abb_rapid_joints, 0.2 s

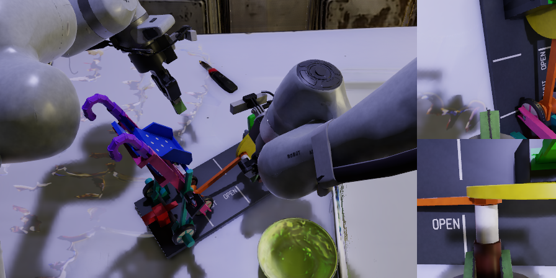R joints -4 27 33 -128 -11 164 0, 511 25 79, 13 27 -95, 60 -79 -14, 21. L joints 6 42 -7 -79 -20 101 63, 644 204 141, -31 -42 -85, -74 -46 49, 1. Camera -8 13 846, 62 13 -78, 9 -99 -9
T_ROB_R: MoveAbsJ [-3.7,26.8,32.7,-128.3,-11.4,164.2,-0.1], vmax, fine, tool0;
T_ROB_R: g_MoveTo 21.0;
T_ROB_L: MoveAbsJ [5.7,42.3,-7.4,-78.8,-20.3,100.6,63.0], vmax, fine, tool0;
T_ROB_L: g_MoveTo 0.5;

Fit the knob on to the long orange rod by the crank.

T_ROB_R: MoveAbsJ [-3.2,27.6,32.0,-128.3,-11.9,164.9,0.1], vmax, fine, tool0;
T_ROB_R: g_MoveTo 0.3;
T_ROB_L: g_MoveTo 0.0;
